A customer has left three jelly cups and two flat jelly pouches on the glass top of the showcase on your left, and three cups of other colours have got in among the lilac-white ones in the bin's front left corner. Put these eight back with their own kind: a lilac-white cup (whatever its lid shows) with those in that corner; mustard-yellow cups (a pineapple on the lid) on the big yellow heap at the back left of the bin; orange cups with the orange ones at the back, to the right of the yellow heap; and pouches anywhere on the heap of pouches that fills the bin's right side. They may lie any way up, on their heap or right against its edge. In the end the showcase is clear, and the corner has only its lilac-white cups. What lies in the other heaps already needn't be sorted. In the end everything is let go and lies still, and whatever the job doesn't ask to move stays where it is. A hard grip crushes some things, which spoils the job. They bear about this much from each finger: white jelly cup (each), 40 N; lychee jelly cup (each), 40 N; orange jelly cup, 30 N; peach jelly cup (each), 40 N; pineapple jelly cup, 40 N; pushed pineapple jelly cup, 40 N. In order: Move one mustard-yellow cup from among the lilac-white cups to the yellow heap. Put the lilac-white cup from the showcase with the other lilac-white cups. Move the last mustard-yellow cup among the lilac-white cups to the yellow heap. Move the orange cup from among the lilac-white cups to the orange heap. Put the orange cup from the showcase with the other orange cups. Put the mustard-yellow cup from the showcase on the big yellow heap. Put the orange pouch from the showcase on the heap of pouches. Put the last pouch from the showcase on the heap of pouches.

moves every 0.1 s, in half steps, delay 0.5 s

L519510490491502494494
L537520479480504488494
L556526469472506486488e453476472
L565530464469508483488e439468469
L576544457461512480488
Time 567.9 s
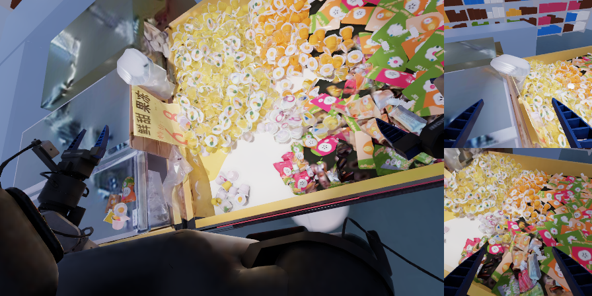C557 R528624306454557568583501555102e543580194 L340595315504526596600502495102e362619205

L579546455458510477488
L574546458460510477489e445464501
L572550460460512477493e434452492
L564562458456512477500
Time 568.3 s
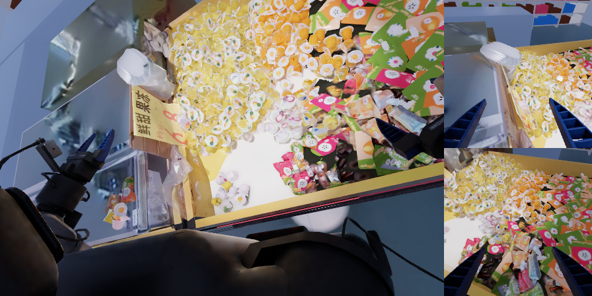C557 R528624306454557568583501555102e543580194 L348599310510539591599491493091e357616203

L560564459456512477500
L559572463464504486500e470472498
L557584463468498497500e484482490
L556602458474492509500
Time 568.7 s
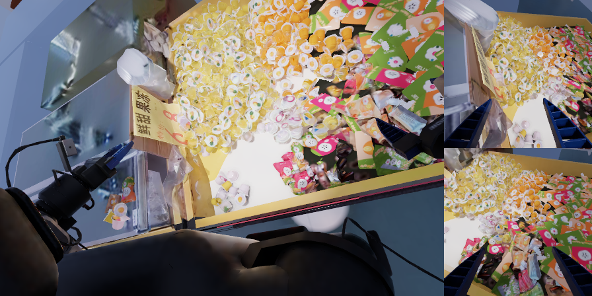C557 R528624306454557568583501555102e543580194 L364608301525561575595471492076e346610202

L551610460478488518500
L549618461480488518500e513512497
L542620466480490516500e511510504
L527624467480490518500
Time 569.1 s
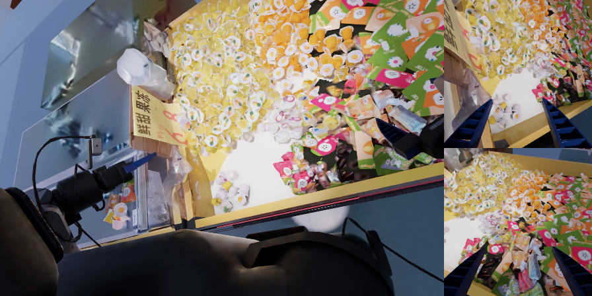C557 R528624306454557568583501555102e543580194 L376622294537575555590457499074e339604202

L526624473480488518500
L526622475482488517500
L526620475482490517500e552534513
L521606478483490515500e548530514
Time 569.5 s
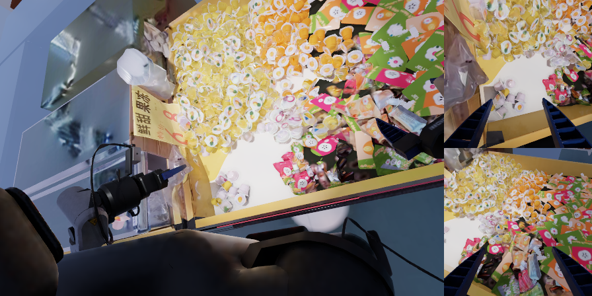C557 R528624306454557568583501555102e543580194 L384645287522586546594469514074e342606201

L520592482485492511500
L515572487490492510500
L511558488492494509500
L507530495497498504500
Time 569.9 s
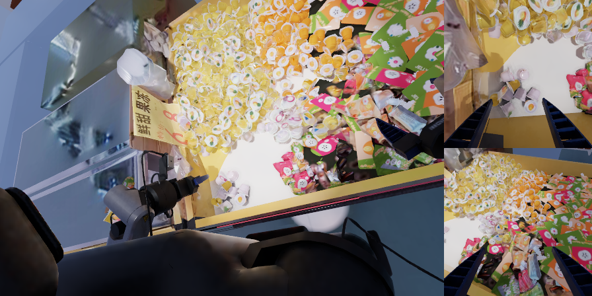C557 R528624306454557568583501555102e543580194 L388670282506593535595484526074e350613203

L504510499
hold
hold
hold
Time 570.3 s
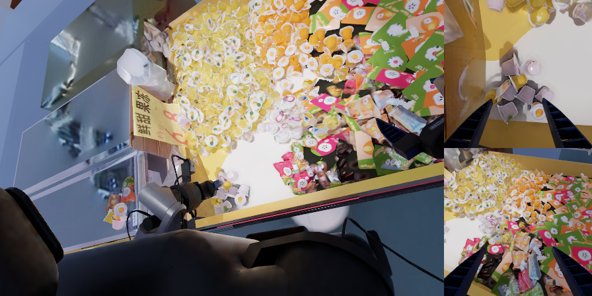C557 R528624306454557568583501555102e543580194 L391687278496596526594495533074e358617206

L499526506498502502494
L498550512498502502494
L497556514500504502491
L497554514500504502493
L497548514
L498542512
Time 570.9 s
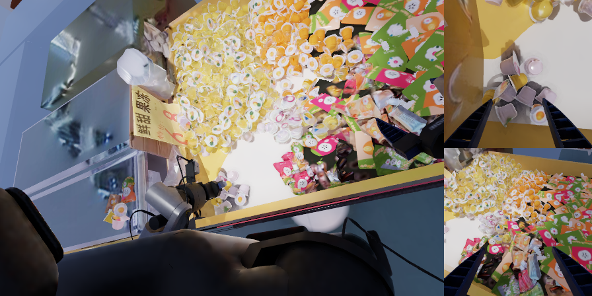C557 R528624306454557568583501555102e543580194 L391690278495597526594496533073e360618206

L498538512
L498538510
L498530510
L499524506
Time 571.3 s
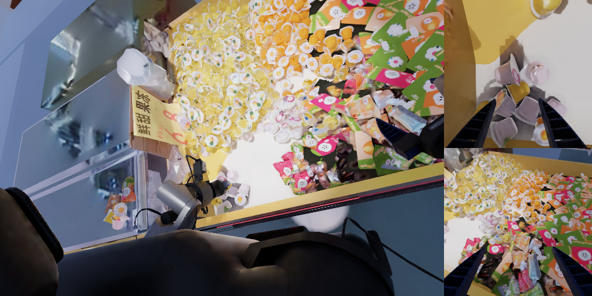C557 R528624306454557568583501555102e543580194 L391700280494597525595497532064e362619209

L499512504500502500494
L500504502500502500494
L502500502500500500488
L500500500500500500488
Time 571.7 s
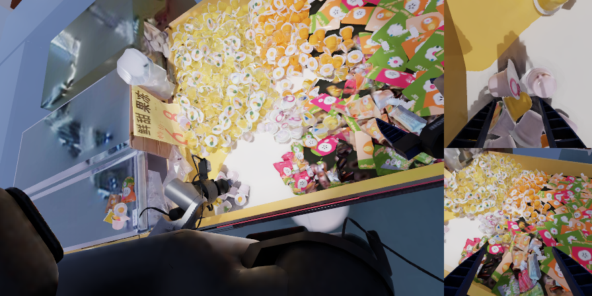C557 R528624306454557568583501555102e543580194 L390709283494597525595498532063e364620212

L500500500500500500488
L500500500500500500488
L500486500500500500488
L500474500500500500488
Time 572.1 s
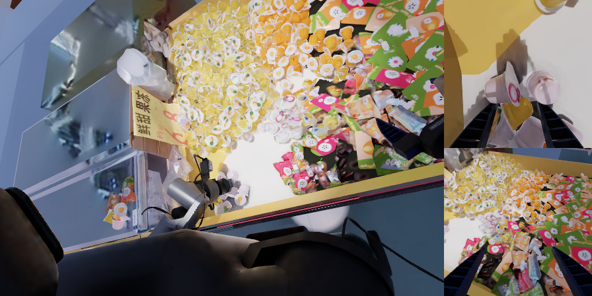C557 R528624306454557568583501555102e543580194 L390711284494597525595498531056e365620213

L500460500500500500494
L498452500500500500494
L500442502500500500494
L498438500500500500504
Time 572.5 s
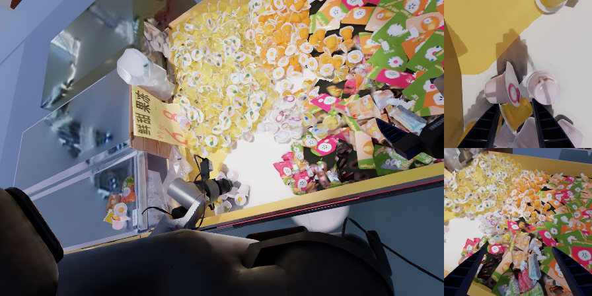C557 R528624306454557568583501555102e543580194 L390711284494597525595498531044e365620213

L500462502
L498488502
hold
hold
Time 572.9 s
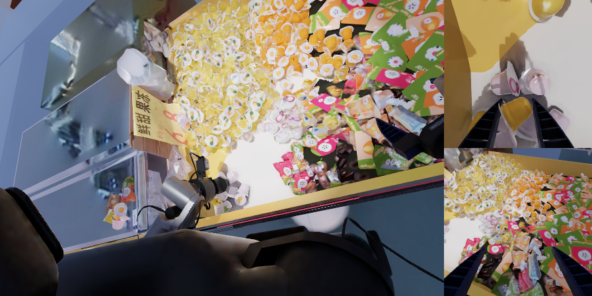C557 R528624306454557568583501555102e543580194 L390703284494597525595498530043e363619212

L511476527504506501500
L521454555505514503500
L537432587511522506500
L543426599513526507500
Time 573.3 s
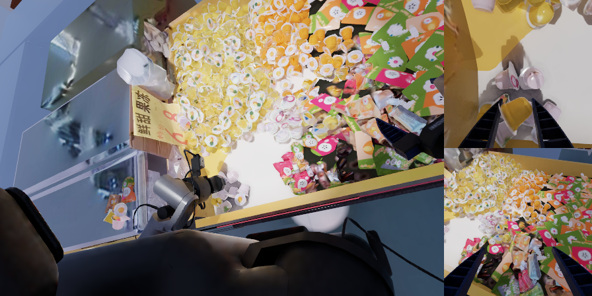C557 R528624306454557568583501555102e543580194 L391696284494597525595498530043e362619213

L544422605513528507500e499474602
L538422604511526508500e494462607
L516434618512528511500
L503448625514530509500
L481468623512526509500
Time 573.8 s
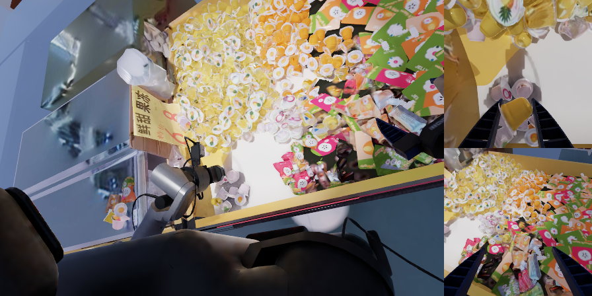C557 R528624306454557568583501555102e543580194 L395687295494595530598500520043e363618222

L465480619512524509500e488448567
L460498602511520506500e491454553
L464510584509518508500
L481536551503508505500
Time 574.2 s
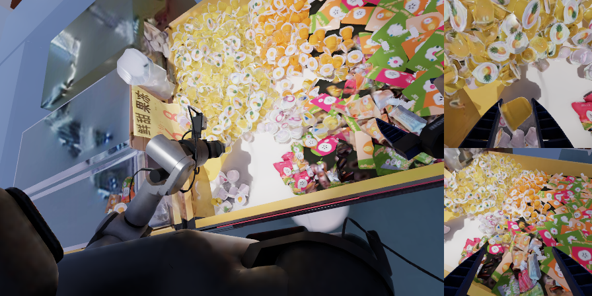C557 R528624306454557568583501555102e543580194 L401674317495592538600505499043e363612241

L493552531
L499554514
L498542510
L501522504500502500518
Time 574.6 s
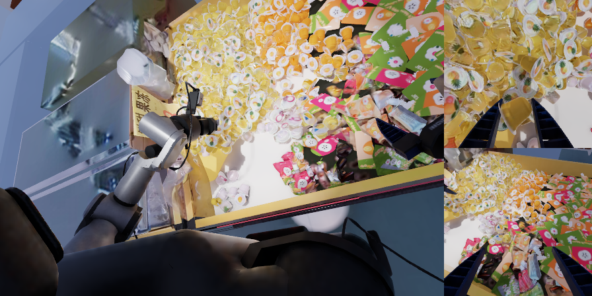C557 R528624306454557568583501555102e543580194 L395671339498589546598511483042e362604252

L502506502500502500518
L502500500500500500513
L496498501
L493498503
